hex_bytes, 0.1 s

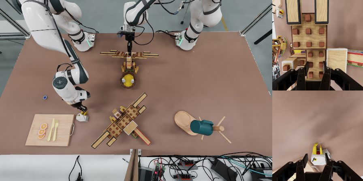R -440 853 155, -12 97 -22, 88 0 -47, 56. L -67 791 623, -5 83 -55, 5 56 83, 46. Camera 939, -2 94 34, 100 2 0

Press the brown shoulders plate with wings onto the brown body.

8008008008008008006088008008008008008003F0
